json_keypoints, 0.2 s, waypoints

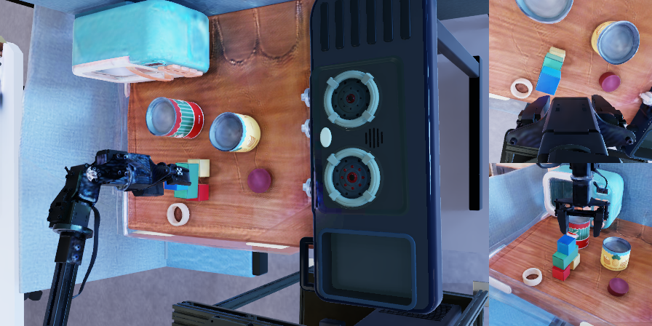R 318 43 129, -8 -8 -99, 33 -94 5, 51. Camera 364 -489 755, -2 53 -85, 3 -85 -53
{"arm": {"points": [327.7, 52.0, 248.4, 306.5, 76.6, 127.5, 329.8, 9.3, 130.7]}}

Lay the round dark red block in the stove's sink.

{"arm": {"points": [332.7, 30.0, 239.2, 302.6, 46.6, 118.8, 334.9, -17.2, 123.3]}}
